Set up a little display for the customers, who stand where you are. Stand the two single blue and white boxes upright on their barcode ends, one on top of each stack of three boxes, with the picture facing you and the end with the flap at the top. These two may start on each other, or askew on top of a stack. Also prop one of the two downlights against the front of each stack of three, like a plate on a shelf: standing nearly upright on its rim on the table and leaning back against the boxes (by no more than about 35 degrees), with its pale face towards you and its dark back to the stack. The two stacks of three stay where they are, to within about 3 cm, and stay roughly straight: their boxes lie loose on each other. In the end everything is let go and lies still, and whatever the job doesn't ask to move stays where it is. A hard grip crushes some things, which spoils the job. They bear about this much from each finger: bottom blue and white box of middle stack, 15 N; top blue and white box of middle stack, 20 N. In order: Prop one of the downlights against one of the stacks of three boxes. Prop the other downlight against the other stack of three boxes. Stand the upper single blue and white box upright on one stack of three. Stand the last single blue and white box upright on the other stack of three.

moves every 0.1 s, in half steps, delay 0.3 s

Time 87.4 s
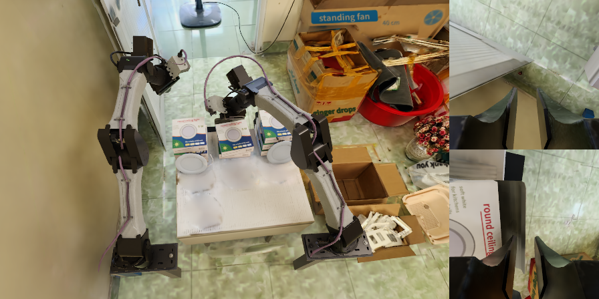C560 R505705408449583521480465591022 L445681424536575555546537419023

L502494502
L502494502
L502494502
L500494502
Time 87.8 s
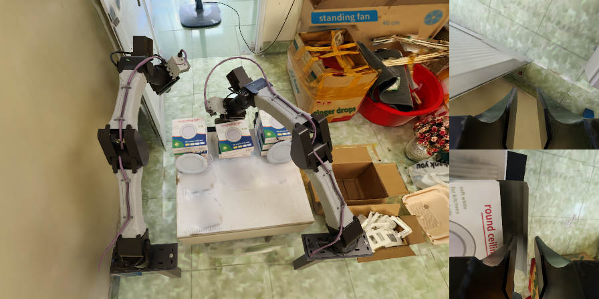C560 R505707408449584520479465591022 L445681424536575555546537419023

L500494502
L500494502
L500494502
L502494502
L502494502
L500494502
L500494502
L500494502
L502494502
L500494502
L500494502
L500494502
L502494502
L502494502
L500496502
L500494502
L500496502
L502496502
L500496502
L500496502
L500496502
R500500500500500500483 L500496500
R500500500500500500483 L502496502
R500498500500500500492 L500496500
R500498500 L500496500
hold
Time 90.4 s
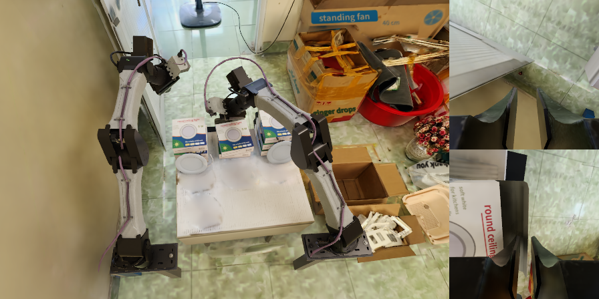C560 R505707408449584520479465591008 L445681424536575555546537420023

L500496500
L500496500
L502496500
L502496500
L500496500
L500496500
hold
hold
L500496500
L500496500
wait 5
L500496500
L500494500
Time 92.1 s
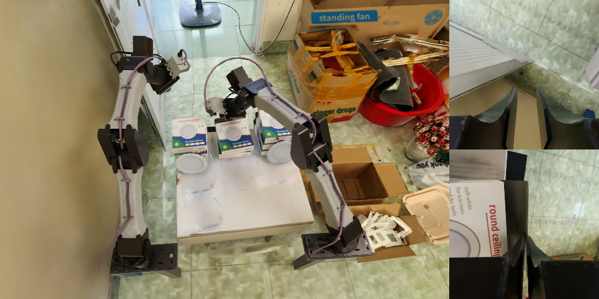C560 R505707408449584520480465591002 L445681425536575556546537420023

L500494500
L500494500
L500494500
L500494500
L500494500
L500494500
L500494500
L500494500
L500494500
L500494500
L500494500
R499484492516500502500 L500494500
R502472484532500505500 L500494500
R505448474543502508500 L500494500
R501422474551502509500 L500494500
R491396485561502514500 L500494500
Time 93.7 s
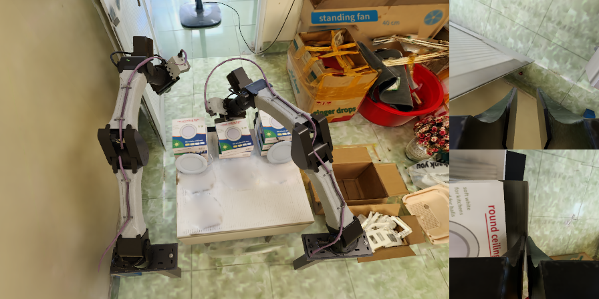C560 R505707408449583521480464591002 L445681425536575555546537419023

R488374497568502519500 L500494500
R492360497572504519500 L500494500
R496356496572506519500 L500494500
R499360490573506517500 L500494500
